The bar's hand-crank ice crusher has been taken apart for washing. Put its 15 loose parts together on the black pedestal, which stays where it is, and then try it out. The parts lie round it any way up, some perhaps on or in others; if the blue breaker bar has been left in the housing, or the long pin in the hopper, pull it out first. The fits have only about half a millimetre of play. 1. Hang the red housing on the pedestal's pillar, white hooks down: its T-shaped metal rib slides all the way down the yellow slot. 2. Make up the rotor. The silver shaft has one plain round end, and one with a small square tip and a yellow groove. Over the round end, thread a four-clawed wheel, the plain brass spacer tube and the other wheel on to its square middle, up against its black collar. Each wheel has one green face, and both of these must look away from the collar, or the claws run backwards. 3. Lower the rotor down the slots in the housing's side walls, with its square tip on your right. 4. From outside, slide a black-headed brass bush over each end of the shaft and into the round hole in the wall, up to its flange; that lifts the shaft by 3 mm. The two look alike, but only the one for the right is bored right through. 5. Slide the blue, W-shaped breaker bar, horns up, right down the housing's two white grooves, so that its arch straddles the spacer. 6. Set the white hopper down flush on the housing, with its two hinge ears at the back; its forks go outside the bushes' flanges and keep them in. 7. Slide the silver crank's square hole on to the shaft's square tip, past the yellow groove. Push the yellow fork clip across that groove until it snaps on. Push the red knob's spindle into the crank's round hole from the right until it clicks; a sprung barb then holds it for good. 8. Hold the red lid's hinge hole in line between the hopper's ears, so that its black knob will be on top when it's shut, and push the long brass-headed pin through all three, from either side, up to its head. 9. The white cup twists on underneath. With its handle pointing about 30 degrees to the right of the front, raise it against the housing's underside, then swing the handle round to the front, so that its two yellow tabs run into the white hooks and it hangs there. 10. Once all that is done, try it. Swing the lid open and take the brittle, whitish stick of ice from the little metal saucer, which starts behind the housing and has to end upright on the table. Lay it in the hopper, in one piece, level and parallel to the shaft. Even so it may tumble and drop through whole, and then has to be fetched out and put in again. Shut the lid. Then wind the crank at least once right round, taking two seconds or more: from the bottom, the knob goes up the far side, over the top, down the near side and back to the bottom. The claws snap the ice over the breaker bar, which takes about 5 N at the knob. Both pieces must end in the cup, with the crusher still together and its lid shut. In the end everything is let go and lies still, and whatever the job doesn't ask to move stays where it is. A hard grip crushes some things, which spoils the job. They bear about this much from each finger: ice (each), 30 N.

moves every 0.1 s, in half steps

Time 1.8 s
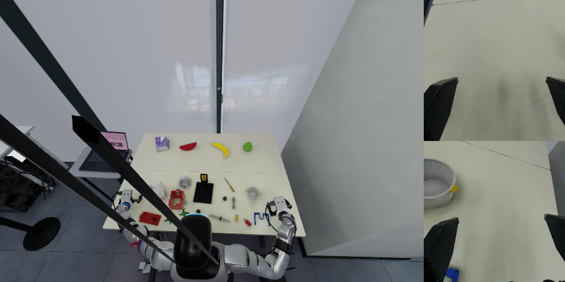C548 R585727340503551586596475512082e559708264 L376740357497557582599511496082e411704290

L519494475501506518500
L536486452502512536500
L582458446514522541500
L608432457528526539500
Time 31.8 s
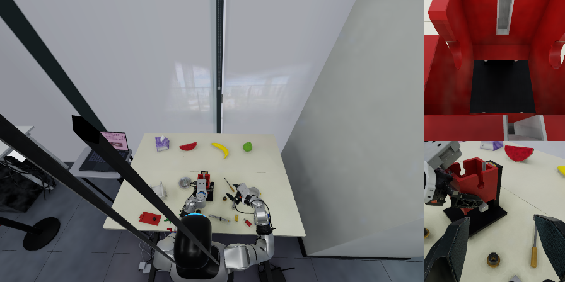C548 R519710351429528565567500574061e555712280 L484733365505563578600500494074e457722302

L498496496
L500498498
L500498498
hold
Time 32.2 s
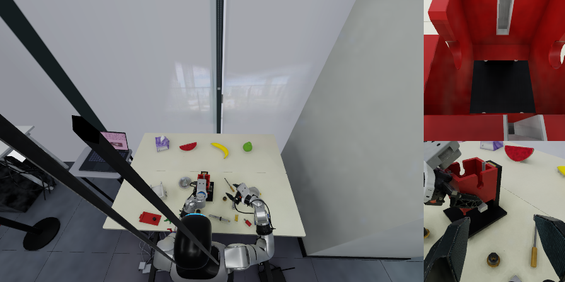C548 R519710351429528565567500574061e555712280 L484733364505563578600500493074e457722302

L498500494504500498490
L496500492506502498490
L495502488508504498490
L495502488508504500490
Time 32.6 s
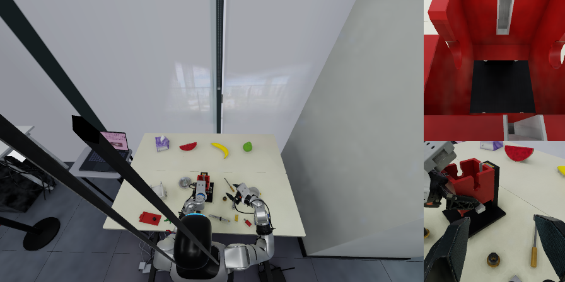C548 R519710351429528565567500574061e555712280 L484734363507561579600500492074e455723300

L495502488508504500490
L495502488508506500490
L495502488506504500490
L496500490
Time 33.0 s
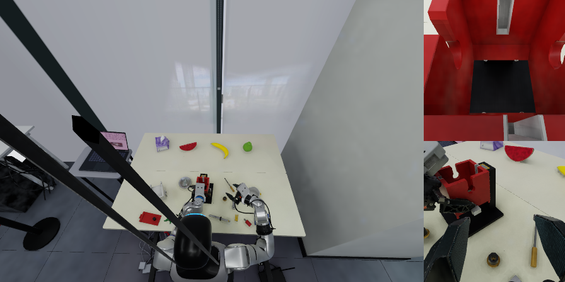C548 R519710351429528565567500574061e555712280 L483734361509558581599499489074e452725298

L498500494
L498500496
hold
hold
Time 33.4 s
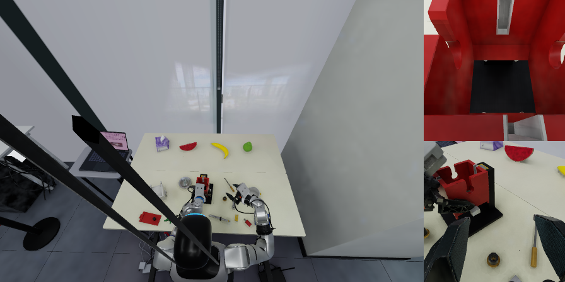C548 R519710351429528565567500574061e555712280 L483734361509557581599499489074e452726297

L500500498500500500514
L500498498500500500508
L500498498500500500507
L500496502
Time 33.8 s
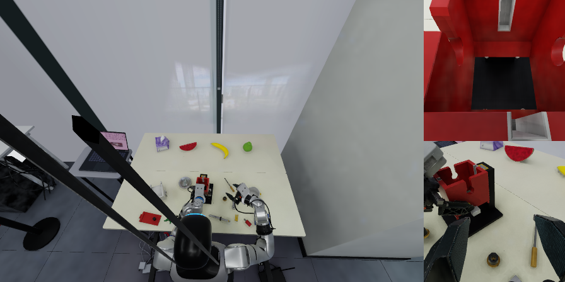C548 R519710351429528565567500574061e555712280 L482735360508558581599500490081e452726297

L502496502
L502496502
L500496502
R501526474498492494471 L500496502
R500552446493482488471 L502496502
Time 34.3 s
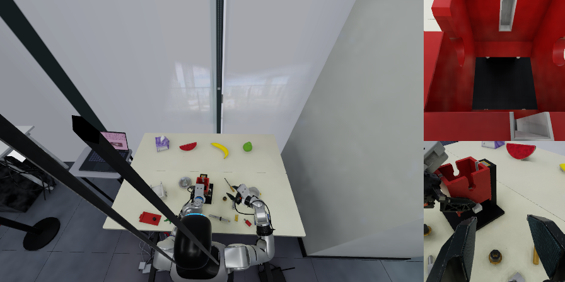C548 R520713348428530563566501575041e555713278 L482735360508558581599500490081e452726297

R500578418489470480484 L502496502
R498586404489462474500 L502496500
R497594398489458470500
R495596396489456470500
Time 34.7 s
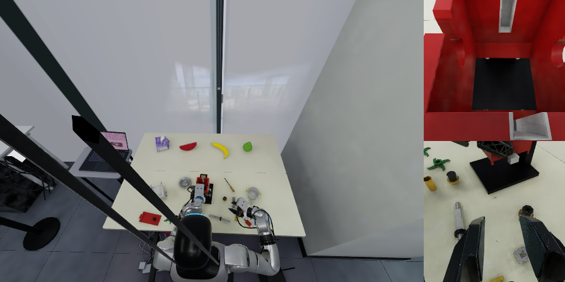C548 R519729331422545543548500588033e557712267 L482735360508558581599500490081e452726297

R496588406489462474500
R500580416491470478500
R500548450495482486500
R501522476498492494500
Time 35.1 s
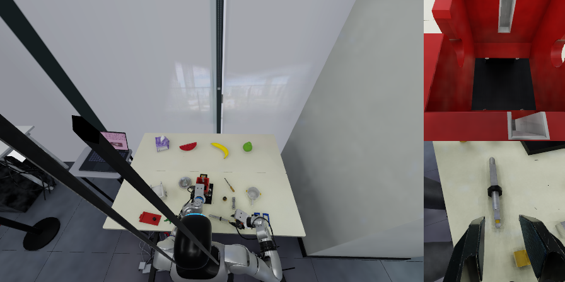C548 R519740319422556528534499594033e557711261 L482735360509558581599500490081e452726297

R500506492
R500504494
R500504494
R500504494
R500504496
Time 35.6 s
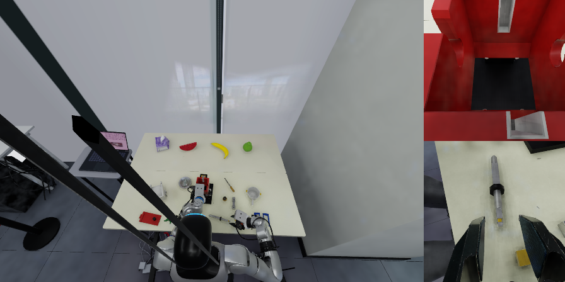C548 R519741318422556528533500594033e557711260 L482735360509558581599500490081e452726297

hold
hold
L497496486
L497494470
L492492452
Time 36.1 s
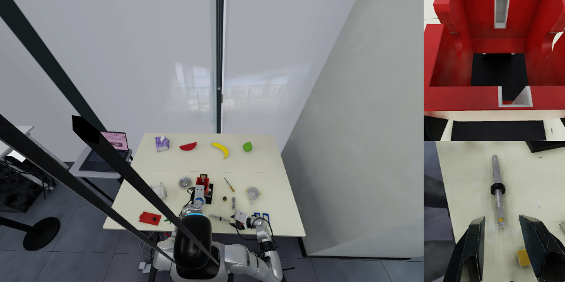C548 R519741318422556527533500594033e557711260 L483734357510558581599499489081e453727295

L490492448
L490490452
L493494472
L495498476
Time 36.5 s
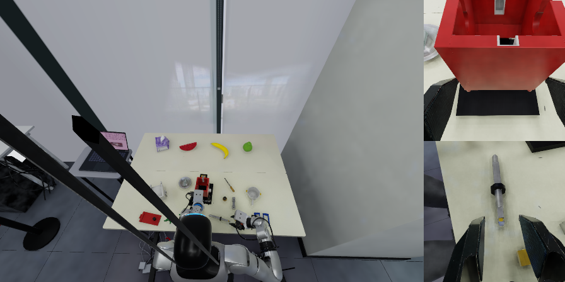C548 R519741318422556527533500594033e557711260 L482731350510557582599499489081e455729291

L495504476
L497504474e495508482
L495502478
L499504478
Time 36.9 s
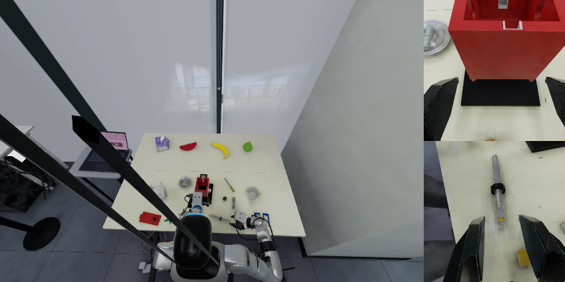C548 R519741318422556527533500594033e557711260 L480731347509557582600499490081e455730289

Re500500500 L501506484e496504490
L501506484
L501504482
L501504480
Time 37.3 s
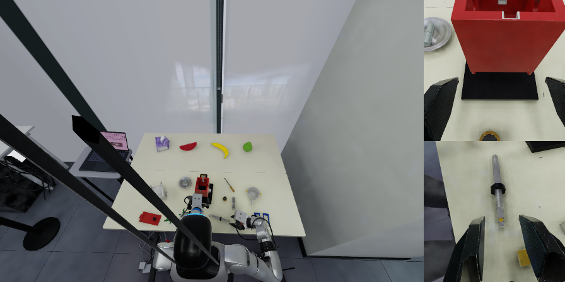C548 R519741318422556527533500594033e557711260 L480731344509557582600499490081e455730287

L501506486
L500506492
L500508496
L500508496
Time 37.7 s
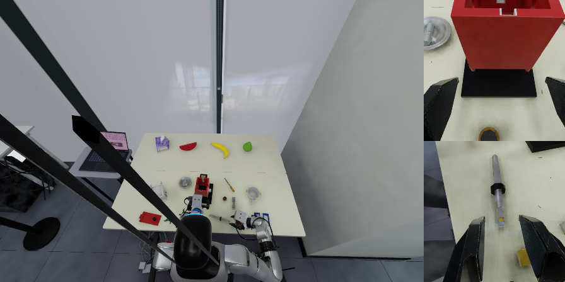C548 R519741318422556527533500594033e557711260 L480731344509557582599499490081e455731287

L500508496
L500508496
L500506496
L502504498
hold
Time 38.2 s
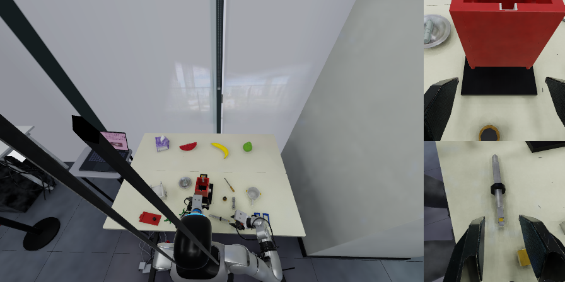C548 R519741318422556527533500594033e557711260 L480731343509557582599499489081e455731286

hold
hold
Re500500500 L498502500500500500463e492500502
Re500500500 L498500500500500500463e486500505
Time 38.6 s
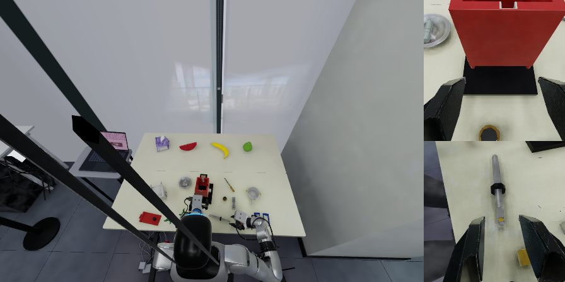C548 R519741318422556527533500594033e557711260 L480732343509557581599500490058e453730287

L472494493498506502476
L445486488494514502494
L411480478490522504500
L398478465484530503500e242376514
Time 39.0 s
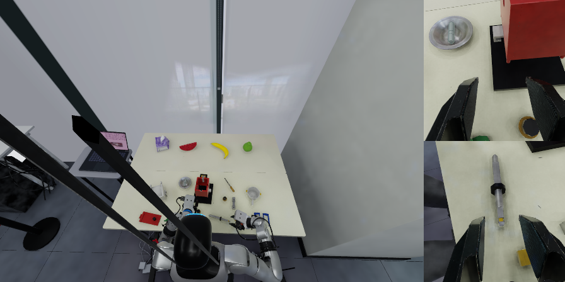C548 R519741318422556527533500594033e557711260 L466731342510560579598508481044e433725287

L417486442474538493500
L425492435475540489500
L435496439482544495500
L437504445488550501500
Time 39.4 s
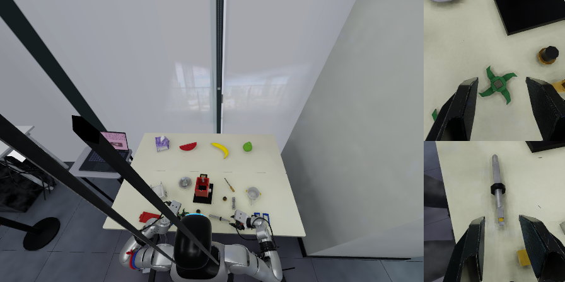C548 R519741318422556527533500594033e557711260 L453735326532574559589497455044e407705274

L464520464494542508500e495494444
L485538477497530514500e499498478
L502524492501518512500
L502510500502508506500
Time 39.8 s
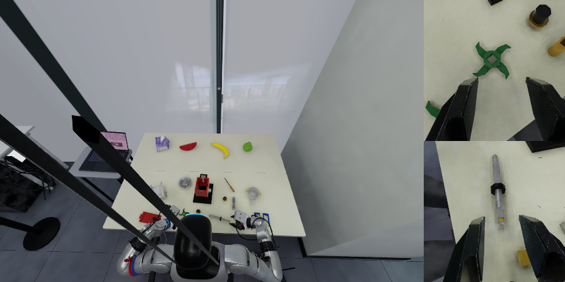C548 R519741318422556527533500594033e557711260 L451740321538578549580498441044e407706268

L496498504
L494494506
L494492508
L492492508
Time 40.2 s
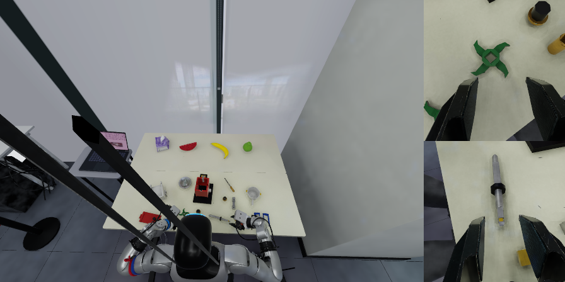C548 R519741318422556527533500594033e557711260 L451741321538578549580498440044e407706268

L494492508
L494494506
hold
hold
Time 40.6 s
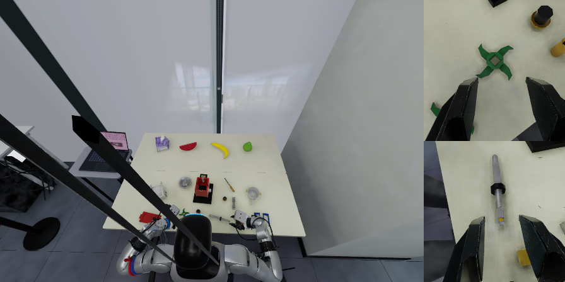C548 R519741318422556527533500594033e557711260 L450740322538578550580500440044e407705268

hold
hold
R492510502 L502514508
R484520507500498502500 L505526516
R478528509 L509536522
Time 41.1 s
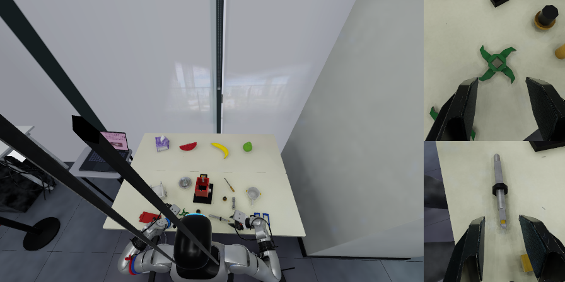C548 R517743318421556526533501595033e556712261 L451742324538578550580500440044e408707269

R478528509502496502500 L509538520498498500500
R478524507 L511534518
R480520507 L511530516
R480516507 L511526514
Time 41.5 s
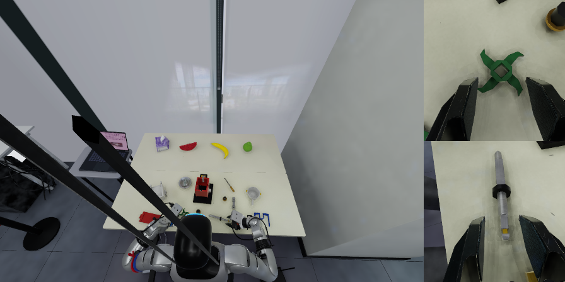C548 R514747319420555526531501595033e554715263 L452748327537578550581499441044e409710272

R480514507 L511522514
R484508505 L508516510
R490506504 L508510508
R494502504 L506504504
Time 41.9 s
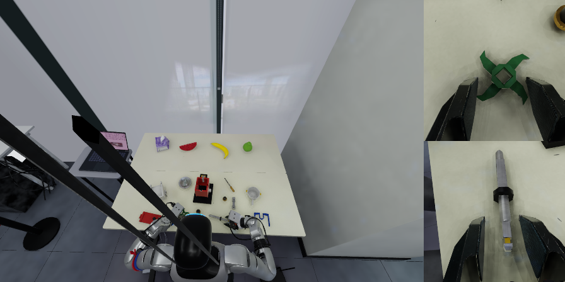C548 R512749320421555525531501595033e553716264 L453750328537579550581499441044e410712274

R496500502 L506500502
R496500502502500500468 L504498502502502500460
R496498502502500500468 L504498502502502500460
R496498502500500500483 L504500502500502500471
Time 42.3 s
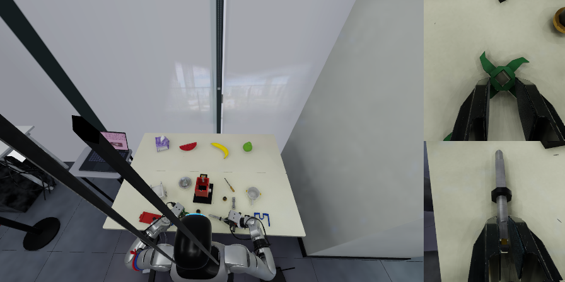C548 R511749320421555526531501595010e553716264 L453750329537578550581500441022e411712274

R498498500500498500491 L502500500500500500478
R498498500500498500491 L502500500500500500478
R500498500502500500491 L500500500500500500478
R500492502 L500494498
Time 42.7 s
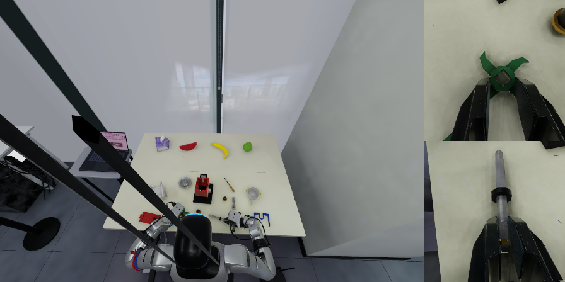C548 R511749320421555526531501595010e553716264 L454750329537578550581500441022e411712274

R500484500 L500486498
R502464500 L500464500
R502446502 L500442504
R500458502 L500456502e489478517
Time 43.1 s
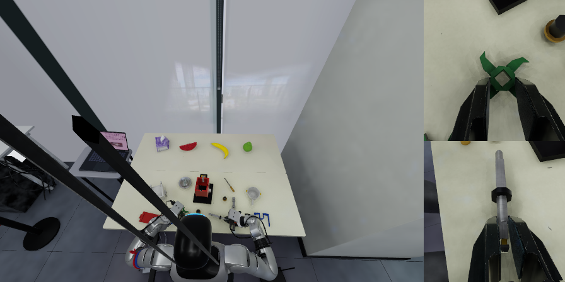C548 R511743320421555526531499595010e555715264 L454745329537579550580500441022e410711276

R500478500 L500480498e490482506
R502494500 L500494500
R502498500 L504498500
R502498500
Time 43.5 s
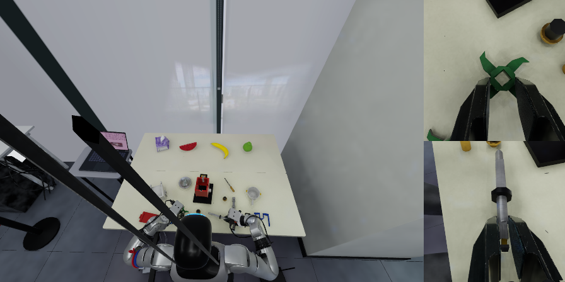C548 R511742320421555526531500595010e555714264 L454743328537579550580500440022e409708277

hold
R486476503505504514491 L494468502496504492490
R472456505511510526491 L486438503491510484490
R454432510522516543491 L480402505487514473490
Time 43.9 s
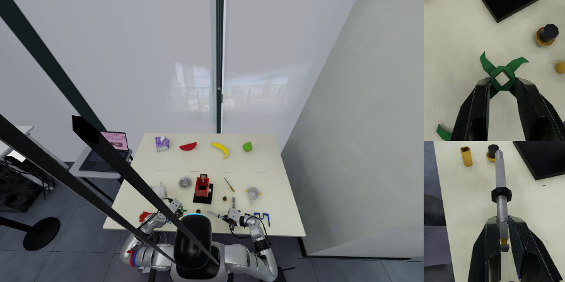C548 R508737321417546531535500594010e553716262 L452737328542579545578494438022e407703278

R447420512528520553491 L482382507484516465490
R443412513533520557491 L488370511484520459490
R442410511535520557491 L494366510482524453490e493410516
R446420508528518549491 L505376514480526449490e501420526
